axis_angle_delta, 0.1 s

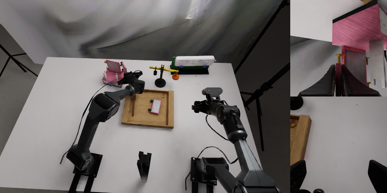R 269 -280 214, 58 5 -81, 6 -100 -2, 84. L 523 146 103, 73 46 -50, -54 84 0, 6. Camera -119 -6 930, 51 2 -86, 5 -100 0

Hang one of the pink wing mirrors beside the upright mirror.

right position: 0.0 0.0 0.0; gripper: 8.5
left position: 0.3 0.4 -0.2; rotation: -0.46 -0.79 0.40 0.2; gripper: 0.0
